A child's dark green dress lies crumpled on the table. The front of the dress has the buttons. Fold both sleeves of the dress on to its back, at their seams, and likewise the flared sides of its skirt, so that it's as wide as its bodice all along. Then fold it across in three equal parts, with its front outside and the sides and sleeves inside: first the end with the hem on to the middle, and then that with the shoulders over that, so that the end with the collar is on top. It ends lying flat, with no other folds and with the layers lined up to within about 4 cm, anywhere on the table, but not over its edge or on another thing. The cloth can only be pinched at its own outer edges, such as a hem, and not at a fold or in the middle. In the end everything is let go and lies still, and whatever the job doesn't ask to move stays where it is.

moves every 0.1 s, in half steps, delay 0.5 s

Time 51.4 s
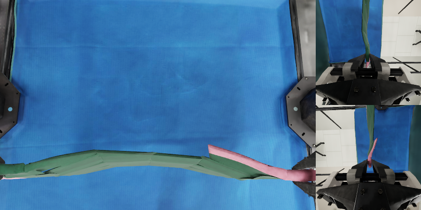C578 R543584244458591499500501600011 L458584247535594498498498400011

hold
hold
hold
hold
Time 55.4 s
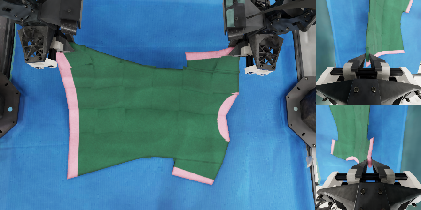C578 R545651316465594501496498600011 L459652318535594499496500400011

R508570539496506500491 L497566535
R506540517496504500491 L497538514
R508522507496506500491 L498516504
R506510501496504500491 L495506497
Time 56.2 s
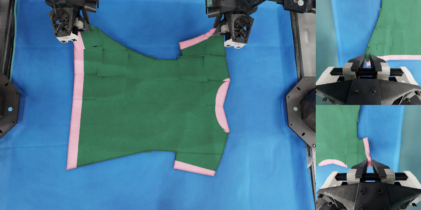C578 R545678339465594500497498600011 L460679341535594498498499400011

R504504500
hold
hold
hold
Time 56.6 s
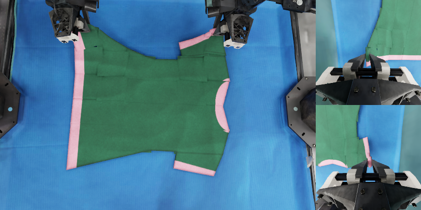C578 R546679339465594500498499600011 L459679341535594498498499400011

hold
hold
R498494474509500500491 L502498483510500499490
R494486449519500499491 L502498467519500499490
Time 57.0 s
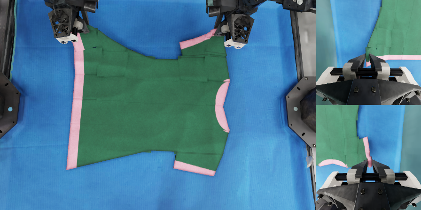C578 R546679339465594499498500600011 L459680341535594498499498400011

R485476423530498500491 L507496447528502499490
R480470411534494500491 L510494437533504498490
R485482428537492500491 L508498445535506499490
R489490446537492500491 L505500457535506499490
R491498458537492500491 L504502463535506499490
R492500461537492500491 L502504467537508500490
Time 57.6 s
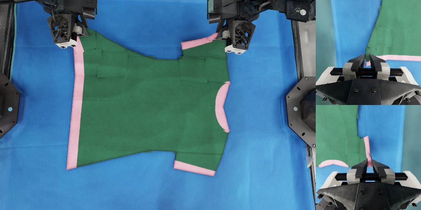C578 R546678331467594509502491600011 L459680335535593508501509400011

R490506465539490499491 L504508468537510500490
R491514467539490499491 L504514472538512501490
R491520467538490498491 L505516475540512502490
R492524468537490495491 L505520475539512503490
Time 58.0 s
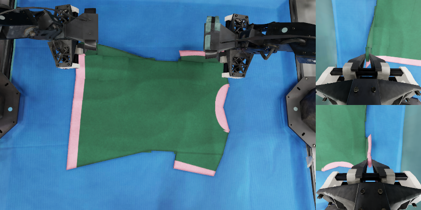C578 R545678321469591528502472596011 L459681328534590527504527404011

R492536468540490494491 L503528474543512505490
R492544468543492496491 L503536474544510504490
R494530478529492498491 L501526482530510503490
R499518486514494496491 L499516490516508504490
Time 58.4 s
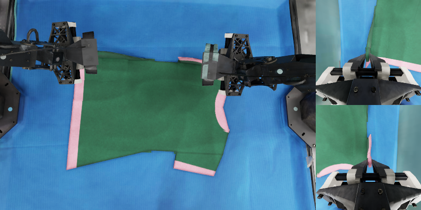C578 R544682315469584545502453588011 L459683323535582545505546412011

R503508495 L494510499
R502506496 L495508497
R502506496 L496508495
R502506496 L496508495
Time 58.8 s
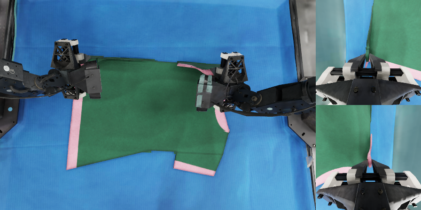C578 R543687310469574560497436577011 L460687319537571559501564423011

R502504496 L497504496
R501504494
R501504494
R500504496
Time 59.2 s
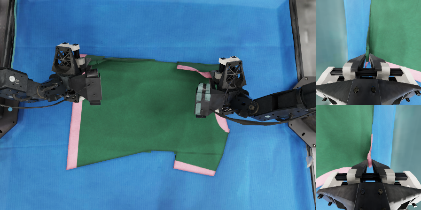C578 R543687311469573561497435576011 L460687320537570561500565424011

R502504496 L504498502
R504502497
L504496502
R501502498
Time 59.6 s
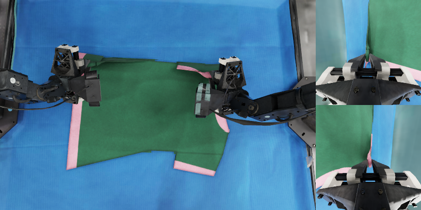C578 R543688310469573561497435576011 L459689319536571560500564424011

L504498502
L504498500
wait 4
R500500500500498500525 L500500500498500499524
R500502500500498500525 L502498501498500499524
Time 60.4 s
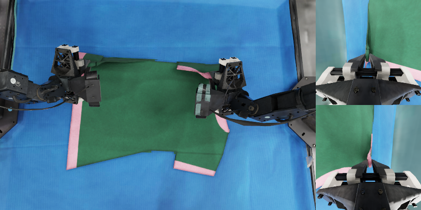C578 R543688310469573561497436576011 L459688319536571560499565424011

R499498502502500501518 L503498499498500499519
R496494503
R496494503
R495494502
R497496501
R500474484 L494478483
